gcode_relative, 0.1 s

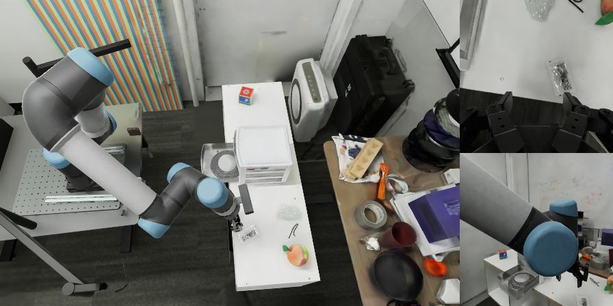R 607 -247 109, 25 3 -97, 14 -99 1, 66. Camera 573 -531 1134, 2 46 -89, 100 -7 -1

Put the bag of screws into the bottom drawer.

G91 G1 X9.6 Y-11.3 Z-8.5 A0.0 B0.1 C3.8 S66.1
